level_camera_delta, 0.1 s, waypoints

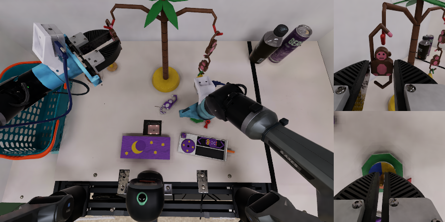R 116 545 149, -3 99 16, 99 0 17, 6. L -146 325 283, 77 7 64, 64 -1 -77, 30. Camera 583, -1 96 28, 100 1 0

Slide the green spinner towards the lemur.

R466494500500501500494 L501500500501501501495
